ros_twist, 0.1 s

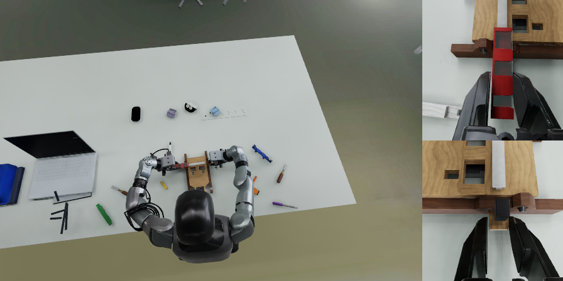R 329 -58 20, -5 70 -71, 100 7 0, 20. L 314 125 48, 6 -72 -70, -100 -7 -2, 21. Camera 24 -35 1083, 38 -3 -93, -7 -100 0

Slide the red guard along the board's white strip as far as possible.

right_twist: {linear: {x: 0.000, y: 0.000, z: 0.000}, angular: {x: 0.00, y: 0.00, z: 0.00}}
right_gripper: {position: 0.000}
left_twist: {linear: {x: -0.001, y: -0.017, z: 0.004}, angular: {x: 0.00, y: 0.00, z: 0.00}}
left_gripper: {position: 0.000}
